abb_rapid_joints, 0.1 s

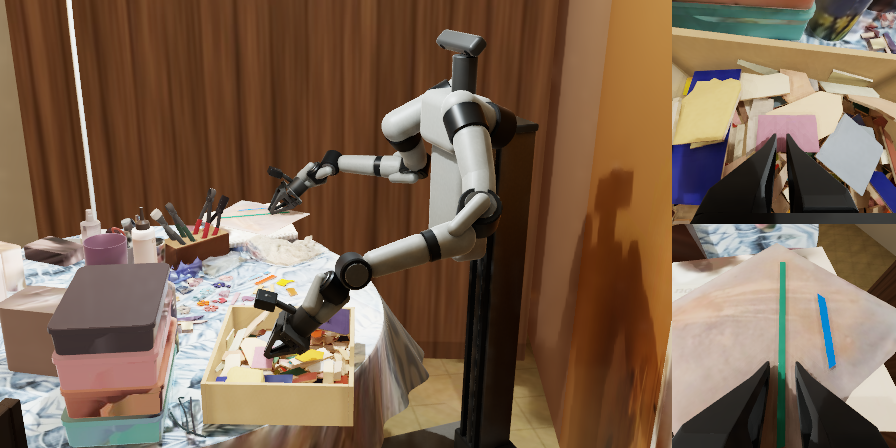R joints 32 44 52 -94 25 28 -45, 322 -617 53, 76 -6 -65, -7 -100 1, 25. L joints -22 46 -23 -82 44 33 -20, 563 307 75, 60 -33 -72, -35 -93 13, 10. Camera 880 1658 856, -30 -89 -34, -95 32 0
T_ROB_R: MoveAbsJ [32.3,43.8,52.5,-93.7,25.3,28.1,-44.5], vmax, fine, tool0;
T_ROB_R: g_MoveTo 25.3;
T_ROB_L: MoveAbsJ [-22.5,46.2,-23.2,-82.2,43.9,33.1,-20.2], vmax, fine, tool0;
T_ROB_L: g_MoveTo 9.9;

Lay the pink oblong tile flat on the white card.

T_ROB_R: g_MoveTo 26.0;
T_ROB_L: MoveAbsJ [-22.5,46.5,-23.2,-82.7,44.6,33.4,-20.3], vmax, fine, tool0;
T_ROB_L: g_MoveTo 51.9;
